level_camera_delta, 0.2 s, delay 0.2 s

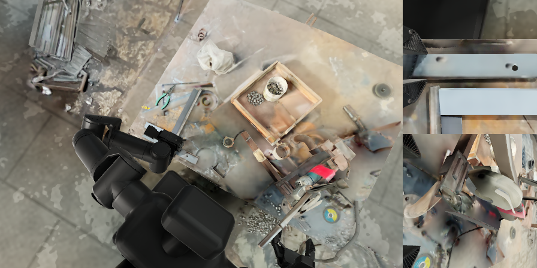R 368 1042 -138, 38 56 73, 89 -1 -46, 108. L -122 1258 204, -1 100 0, 46 0 89, 36. Camera 1273, 0 98 22, 100 0 0

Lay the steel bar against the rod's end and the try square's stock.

L504502505500500500464
